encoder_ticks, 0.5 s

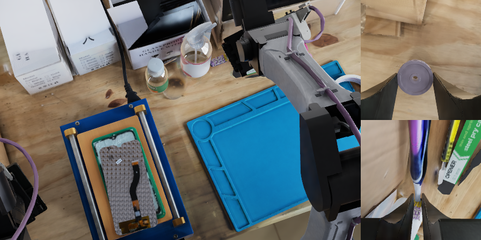R joints -6 112 76 -30 10 77, 443 -275 43, 38 -22 -90, -93 -12 -36, 10. L joints -5 81 38 -8 -9 -12, 324 218 48, 62 10 -77, 17 -98 1, 47. Camera 94 -15 952, 27 -11 -96, -38 -93 0
1976,3326,2911,1710,2161,2924,10,1989,2975,2478,1958,1942,1908,47

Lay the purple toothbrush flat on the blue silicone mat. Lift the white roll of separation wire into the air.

1887,3170,2722,1775,2066,2691,0,1993,2971,2693,1684,2085,1825,36
